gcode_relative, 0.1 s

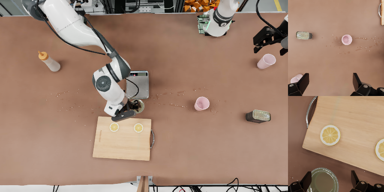R 625 -68 72, 15 25 -96, 25 -95 -21, 77. L 521 443 537, 3 0 -100, -14 -99 0, 84. Camera 853 25 1063, -32 -2 -95, 0 100 -2

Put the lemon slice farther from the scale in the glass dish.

T1 G91 G1 X11.6 Y6.3 Z0.2 A-1.2 B-3.1 C2.9 S77.3
